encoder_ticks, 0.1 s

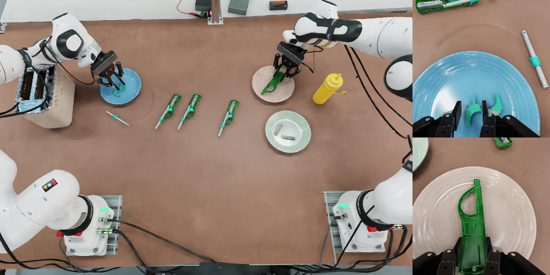R joints -4 53 21 -83 8 117 -129, 608 -291 26, -35 35 -87, 71 71 1, 37. L joints 44 60 -50 -94 24 114 119, 584 465 30, -33 -38 -86, -75 66 0, 34. Camera -40 44 1050, 33 1 -95, -2 -100 -2
2006,2650,2288,1105,2143,3384,585,37,2549,2730,1479,983,2317,3343,3406,34

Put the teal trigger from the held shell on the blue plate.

2003,2643,2289,1096,2146,3386,585,0,2549,2729,1479,982,2317,3343,3406,34
